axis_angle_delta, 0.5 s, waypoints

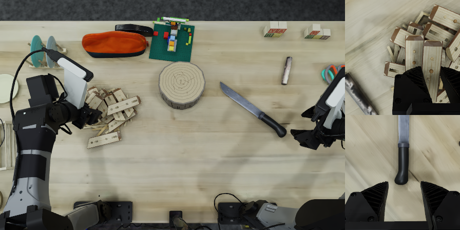R 295 -376 144, 28 38 -88, 80 -60 -1, 55. L 347 283 97, 33 -19 -93, -53 -85 -1, 31. Camera 177 10 870, 19 0 -98, 1 -100 0

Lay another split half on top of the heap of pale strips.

right position: 0.0 0.0 0.0; gripper: 5.6
left position: -0.8 -0.4 -1.9; rotation: -0.07 0.96 0.27 2.7; gripper: 4.4
